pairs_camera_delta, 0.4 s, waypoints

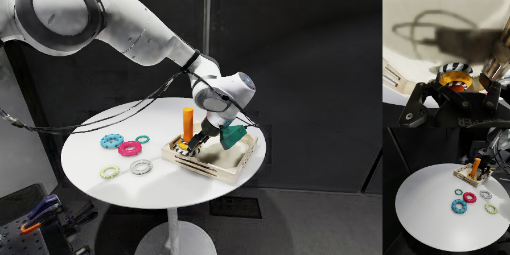R 19 74 847, -41 61 68, -63 35 -70, 88. Camera 520, 0 -88 -48

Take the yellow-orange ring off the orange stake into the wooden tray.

position x=+4 y=+8 z=+9 rotation rx=+0.8 ry=+1.5 rz=-0.7
